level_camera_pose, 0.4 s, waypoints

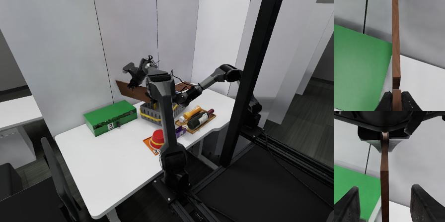R -97 431 862, -82 7 57, 54 -21 81, 40. L -202 424 932, -46 73 51, 55 -22 81, 6. Camera 662, 0 54 84, 100 0 0
R476608466418507557554479581040 L450606483454573551555478581006

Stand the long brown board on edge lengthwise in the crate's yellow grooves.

R513602476421526555560520577040 L462598486477576561585486550000
